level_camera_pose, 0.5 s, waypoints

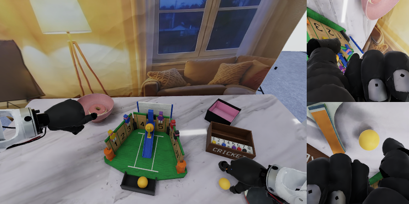R 276 560 171, -17 97 -17, 0 -18 -98, 55, tips -69 -98 192, -58 -168 207, -50 -116 104, -25 -109 113, -14 -106 107. L -247 393 311, 18 94 30, 60 -35 72, 30, tips -22 119 209, -9 146 209, -23 116 122, -2 109 119, 11 106 111. Camera 619, -1 69 72, 100 2 0
R569640293483597483500482402055t500500500i500500500m500500500r500500500l500500500 L438598328518594530560465572030t500500500i500500500m500500500r500500500l500500500

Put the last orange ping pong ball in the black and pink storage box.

R568650292483597482501482402058 L438598328518594530560465572032t501500500
